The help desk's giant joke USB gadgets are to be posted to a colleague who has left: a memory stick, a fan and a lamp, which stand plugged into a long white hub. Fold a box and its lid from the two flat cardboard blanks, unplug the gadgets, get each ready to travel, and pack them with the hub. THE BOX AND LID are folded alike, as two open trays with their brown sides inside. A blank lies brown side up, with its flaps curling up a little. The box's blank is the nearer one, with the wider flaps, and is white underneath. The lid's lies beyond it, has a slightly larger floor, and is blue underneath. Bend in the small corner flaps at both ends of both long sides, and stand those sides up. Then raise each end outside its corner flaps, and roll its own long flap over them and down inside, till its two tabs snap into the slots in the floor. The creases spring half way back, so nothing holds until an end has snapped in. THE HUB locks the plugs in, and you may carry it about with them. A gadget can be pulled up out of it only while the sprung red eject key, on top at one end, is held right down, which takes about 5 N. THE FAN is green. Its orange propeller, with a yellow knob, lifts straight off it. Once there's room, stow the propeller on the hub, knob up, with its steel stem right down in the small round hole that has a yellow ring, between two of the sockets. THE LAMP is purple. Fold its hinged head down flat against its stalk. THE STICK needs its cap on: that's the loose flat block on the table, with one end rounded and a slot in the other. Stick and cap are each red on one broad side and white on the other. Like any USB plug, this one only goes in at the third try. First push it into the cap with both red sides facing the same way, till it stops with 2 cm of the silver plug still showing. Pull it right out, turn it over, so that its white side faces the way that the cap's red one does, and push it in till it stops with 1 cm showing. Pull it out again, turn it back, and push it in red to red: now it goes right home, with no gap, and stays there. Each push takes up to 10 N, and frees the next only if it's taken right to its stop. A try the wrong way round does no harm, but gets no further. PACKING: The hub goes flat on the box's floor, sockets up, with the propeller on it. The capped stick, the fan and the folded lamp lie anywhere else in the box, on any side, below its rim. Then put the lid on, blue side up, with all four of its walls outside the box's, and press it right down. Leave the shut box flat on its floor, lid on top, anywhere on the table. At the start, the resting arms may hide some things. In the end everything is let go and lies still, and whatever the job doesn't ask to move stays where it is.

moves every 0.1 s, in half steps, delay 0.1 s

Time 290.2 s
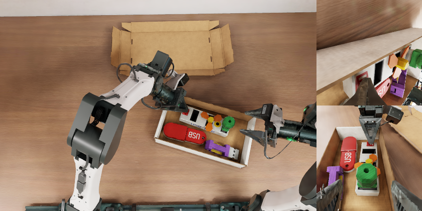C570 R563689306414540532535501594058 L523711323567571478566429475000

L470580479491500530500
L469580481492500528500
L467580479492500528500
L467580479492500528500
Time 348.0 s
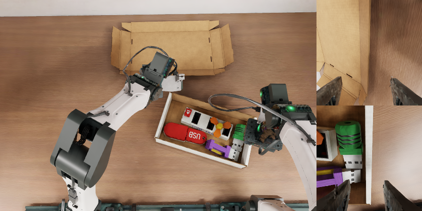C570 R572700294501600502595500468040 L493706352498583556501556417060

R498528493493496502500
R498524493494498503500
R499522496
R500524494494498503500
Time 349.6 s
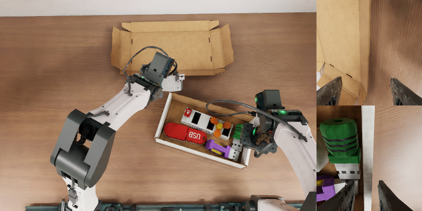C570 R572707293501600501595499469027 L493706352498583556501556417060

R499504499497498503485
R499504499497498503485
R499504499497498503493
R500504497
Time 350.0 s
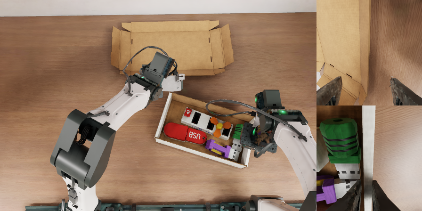C570 R572708293501600500595500469013 L493706352498583556501556417060

R500504497
R500504497
R500504497499498501488
R500504497499498501488
R499504499497498503493
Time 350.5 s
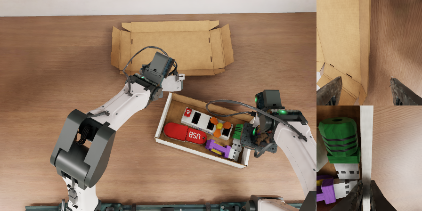C570 R572708293501600500595499469009 L493706352498583556501556417060

R499504499497498503492
R499504499497498503492
hold
R499504499
R499504499
R499504499
R499504499
R499504499
R499504499
R499504499
R503484500
R508464500
R538464506500496503492
R567470512503490500492
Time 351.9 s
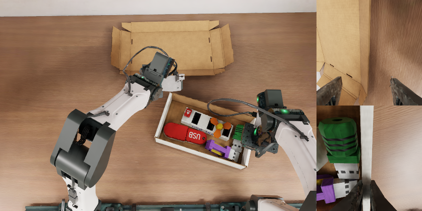C570 R573707292499600498595500468009 L493706352498583556501556417060

R567476520507488498492
R571476524507486498492
R578478526507484498492
R571478524507486498492
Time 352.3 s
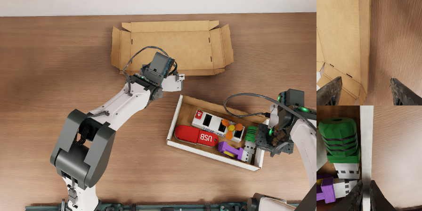C570 R583706291499600496596500470009 L493706352498583556501556417060

R574478524507484498492
R580478524507484498492
R574478524508486497492
R577478524508486497492
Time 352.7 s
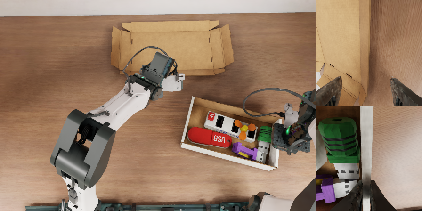C570 R596706291498600495597501474009 L493706352498583556501556417060

R584478525510484498492
R575480526510486498492
R580480524508486497492
R582480524508486497492
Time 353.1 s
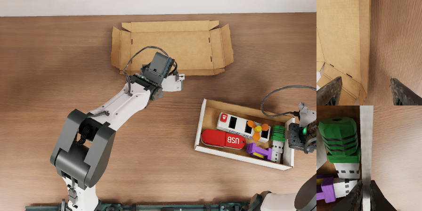C570 R606706292498600496597501478009 L493706352498583556501556417060

R575478523508488497492
R580478521508488497492
R585480521507486498492
R580480521507488498492
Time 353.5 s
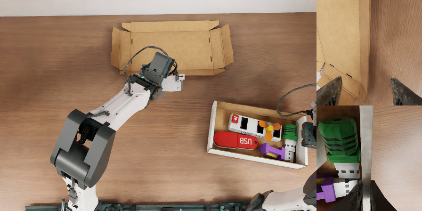C570 R618707294498600496598502482009 L493706352498583556501556417060

R582478518508488497492 L499510507511500500484
R584478517507488498492 L497520511523500500484
R575478514507488498492 L492530503518500504491
R572478514506490497492 L487536493511500508485
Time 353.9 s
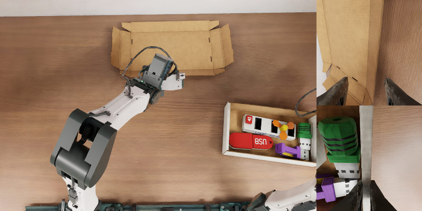C570 R630707295498600497599502486009 L494707355500577563503563423045

R562478513506490497492 L491528497513500507486
R560478513506492497492 L491530497511500508493
R554478510504492499492 L491536494507500510500
R543478508504494499492 L493536493503500508500
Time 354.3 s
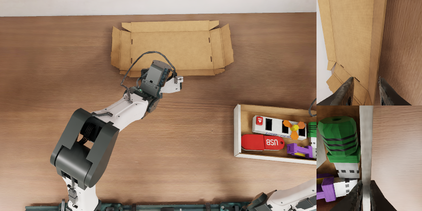C570 R639707296498600498599502490009 L493708357500570571503571430031

R526486508504496499492 L494544492499500507500
R513492507 L496548490496500507500
R507498507 L496548490494500509500
R504502507 L496548490494502509500
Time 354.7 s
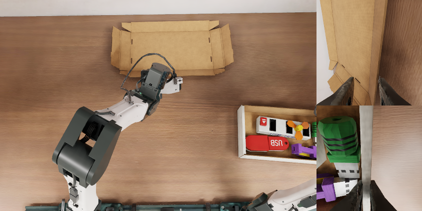C570 R642707296498600498600502492009 L493710358500568573503573432031

R500508506 L496544490494502506500
R499514504 L496546490494500506500
R497514503 L497542489494500506500
R497514503 L497538489494500506500
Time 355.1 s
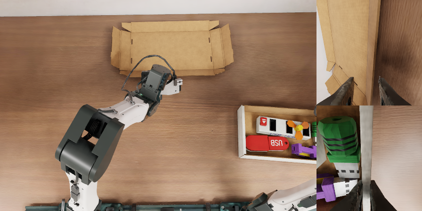C570 R642707296498600498600502492009 L493713358499568573502573432031

R497514503 L497532489494500506500
R497514503 L497528489494500506500
R497514503 L497528489494500506500
R497514503 L497528489494500506500
R497514503 L497528489494500506500
R497514503 L497528489494500506500
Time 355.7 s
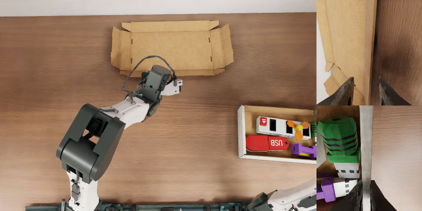C570 R642707296499600498600501492009 L493714358499568573502573432031

R497514503 L496524490496500504500
R497514503 L498516493
R497514503 L501506496
R497514503
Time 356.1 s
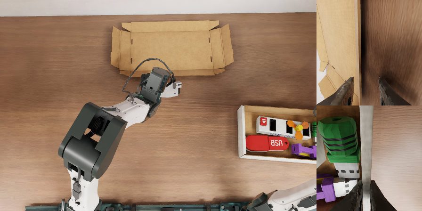C570 R642707296499600498600501492009 L491717357498570572501572430031

R497514503
R497514503
R497514503
R497514503
R497514503
R497514503
R497514503
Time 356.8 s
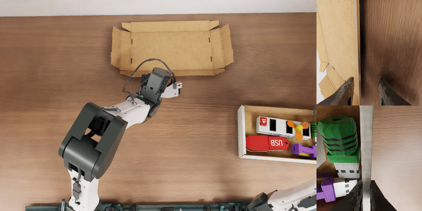C570 R642707296499600498600501492009 L492717357498570572501572430031

R497514503
R497514503 L502502510
R497514503 L502504518
R497514503 L503502528500500500494
R497514503 L505500535500502500494
R497514503 L506500537500502497494
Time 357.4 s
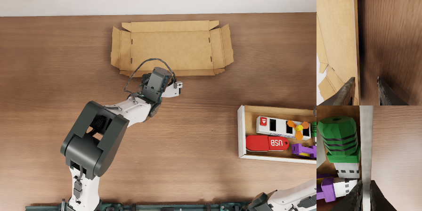C570 R642707296499600498600501492009 L493718359497569572500572431025

R497514503 L502498535
R497514503 L499498533
R497514503 L498498526499500499495
R497514503 L499500518497500497495
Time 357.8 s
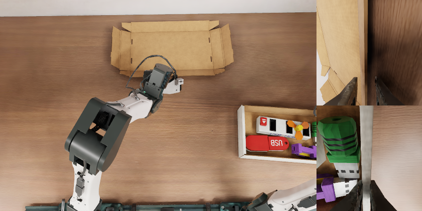C570 R642707296499600498600501492009 L493718362497569572499572431021

R497514503 L499500516499500496493
R497514503 L497500517499500496495
R497514503 L499498516499500496493
R497514503 L499496516499500496495
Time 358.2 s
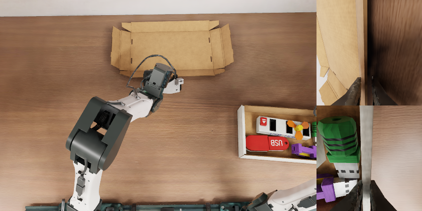C570 R642707296499600498600501492009 L493719362496569572499572430013

R497514503 L499496516
R497514503 L499496516
R497514503 L499496516
R497514503 L497496514
R497514503 L497496514
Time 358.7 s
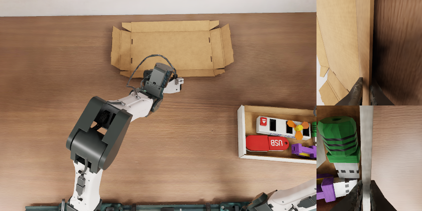C570 R642707296499600498600501492009 L493719363496569572499572430010

R497514503 L499496510
R497514503 L500496508
R497514503 L499496510
R497514503 L500496508
R497514503 L500486508500502497491
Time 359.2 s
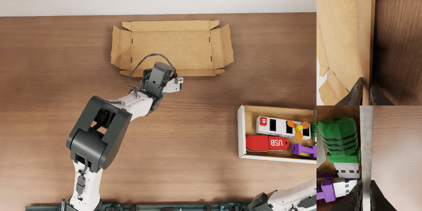C570 R642707296499600498600501492009 L493719363497570572499572430009

R497514503 L500478508500500497491
R497514503 L499488501
R497514503 L500494497
R497514503 L501492499
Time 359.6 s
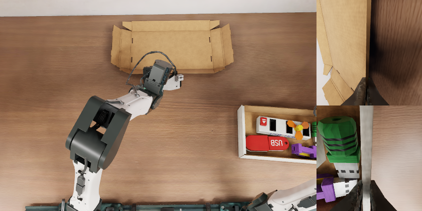C570 R642707296499600498600501492009 L493717364496568573500573432003

R497514503 L501492499
R497514503 L501494499
R497514503 L500492500
R497514503 L501492499
R497514503 L501494499
R497514503 L499494499
R497514503 L499494499
R497514503 L500494497
R497514503 L500494497
R497514503 L500494497
R497514503 L500494497
R497514503 L500494497
R497514503 L501494499
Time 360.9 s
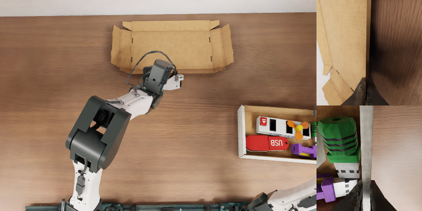C570 R642707296499600498600501492009 L493717364496569572500572431003

R497514503 L500494500
R497514503 L501494501
R497514503 L501494501
R497514503 L501494501
R497514503 L501494501
R497514503 L501494501
R497514503 L501494501
R497514503 L501494501
R497514503 L501494501
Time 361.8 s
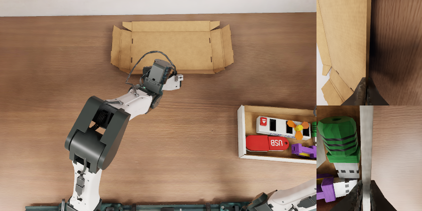C570 R642707296499600498600501492009 L493717364497570572500572430003

R497514503 L501496501
R497514503
R497514503
R497510503501500501528 L487494473486504497498
R497504503501500501528 L474490447470506499498
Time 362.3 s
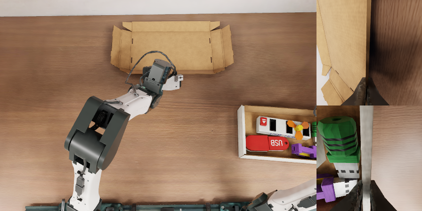C570 R642708296499600498600501492013 L493717363497571571499571429003

R496502501500500503519 L478488457477504498498
R496502501 L478492454477504498498
R496500501 L472496440470506499498
R496500501 L479490452477506498498
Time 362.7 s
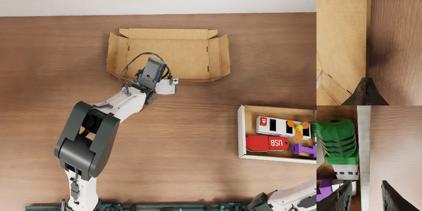C570 R642708297500600499600500492035 L488716354498583556497556417003

R496470501 L482494461482504496498
R496440501 L484498459480504498498
R503412508 L479494452476506499498
R513424515508500494500 L487492471486504497498
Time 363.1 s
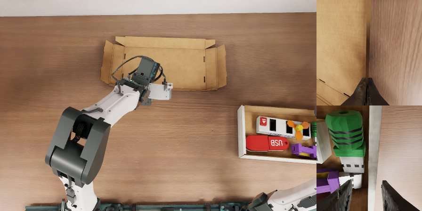C570 R641705295496600496600504492035 L484716345499591542495542409003

R497422514510496493500 L485492466483506497498
R478414509508492494500 L481492454476506499498
R479416510508492494500 L484490459477506498498
R462430516513484493491 L487490468480506498498
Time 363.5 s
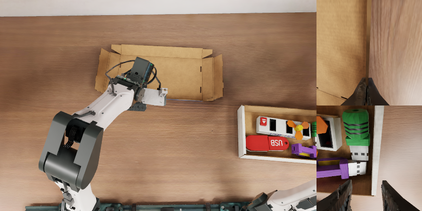C570 R639696294495600496600505492035 L479715336499596528494528404003

R439450514510476496491 L487490468479506499498
R418464507508472500495 L484490462477506498498
R410476502506470503492 L484490465479508499498
R407482499504470504492 L485492466479508499498
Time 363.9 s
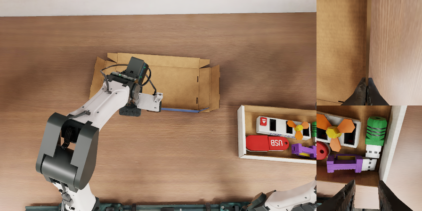C570 R630688296498600500600502503025 L475715327498599511492511401003

R404484499504470504500 L485492466479508499498
R431486500504478501500 L493492485489506497498
R432486498504480501493 L493494485499506496498
R424490496503478503492 L490494473504508496498
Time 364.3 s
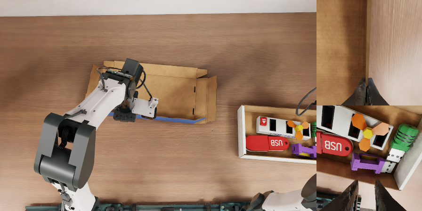C570 R616687296497600501598502518017 L472715320498600498489498401003

R408488495504474504500 L481496454504508499498
R432488498504480504500 L485498463504506499498
R431488497504480504495 L484502465504506499498
R422492494501478504495 L481504459503506500498
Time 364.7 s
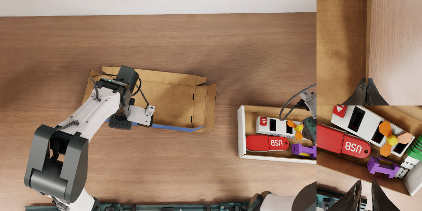C570 R605686296497600502595502530009 L469713312499600498487498401003

R407490493501474504500 L475504445503508500498
R433490494503484503500 L484504465503506500498
R435492493501484504495 L482504464503506500498
R425496491501482504495 L477506455503506500498
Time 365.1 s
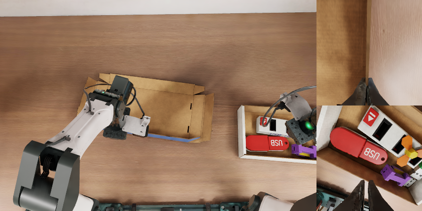C570 R594685296496600503590502543003 L466713305499600498484498401003

R416496492501478504500 L474506447503506500498
R415498490503476506500 L474506444503508500498
R414502489502474507500 L475506442503508500498
R419504489500476506500 L475508445503508500498
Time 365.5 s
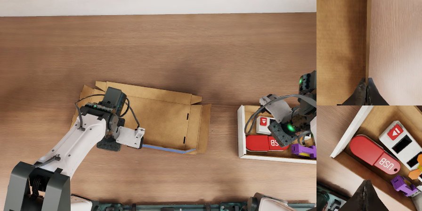C570 R581685295495600503583502556000 L462713295499600499482498402003

R418504490500474506500 L484512468501506501498
R414504492503472506500 L491518486
R426504493503476506500 L497522494
R428504494503474506500 L497518497
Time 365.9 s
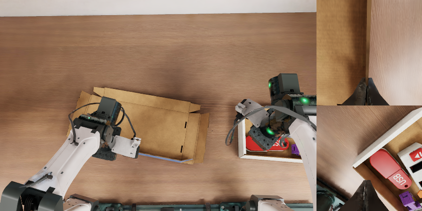C570 R566686294493600502569504572000 L460714290499600500480500402003

R422504494504472504500 L497516497
R428504494503476506500 L497514497
R426506493503476506500 L496518493
R423508493501472504500 L494522489494502503498
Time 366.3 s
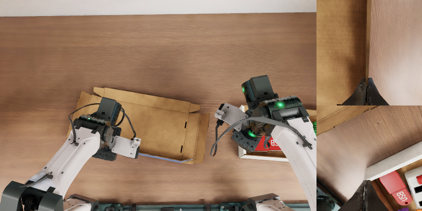C570 R555687294491600503557502582000 L460714290500600500480500402003

R431508491499474504500 L494522486493502502498
R429510493499474504500 L494518489494502503498
R429508496500476503500 L496518490494502503498
R429506496501476504500 L496518490494502503498
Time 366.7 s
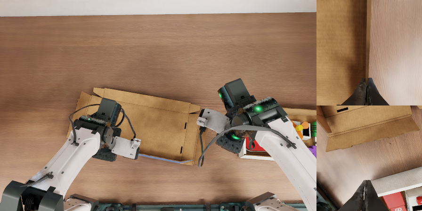C570 R544689293490599503541502591000 L460714290499600500480500402003

R453500499500486503500 L496518490494502503498
R460496504501488504500 L496518490494502503498
R459492505503488506500 L496518490494502503498
R456490508503488506500 L496518490494502503498
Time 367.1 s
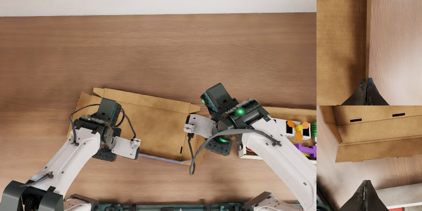C570 R537691291490599500531503595000 L460715290499600500480500402003

R458488509503488506500 L496518490494502503498
R462488511503490506500 L496518490
R466488509504492507500 L496516490
R468488508504492507500 L496516490
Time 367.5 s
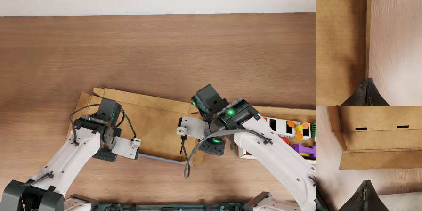C570 R533692291490599500526503597000 L460715290499600499480499402003

R468486508504492504500 L496516490
R468488508503490506500 L496516490
R473486510503494506500 L496516490
R479486510503496506500 L496516490
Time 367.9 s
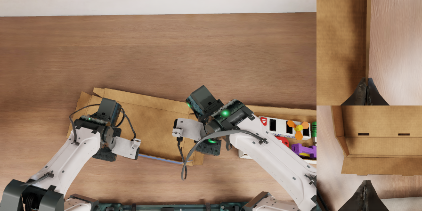C570 R530692291489599500522503598000 L460715290499600499480499402003

R482486510504496504500 L496514490
R483486509504496504500 L496514490
R485486510504498504500 L496514490
R486486509504498504500 L496514490
